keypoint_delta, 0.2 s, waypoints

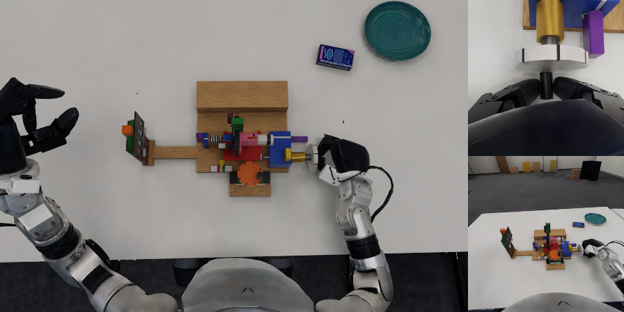R 210 811 173, -50 86 9, 0 -10 100, 12, tips -19 71 117, -18 99 118, -53 46 56. L -234 441 176, 81 15 57, -17 -87 47, 25, tips 7 67 123, 13 107 122, 51 52 62. Camera 832, 0 98 22, 100 0 0

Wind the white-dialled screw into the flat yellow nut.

R499498496498499511498501487t500500500i500500500 L500500500499495502501505498t500500500i500499500
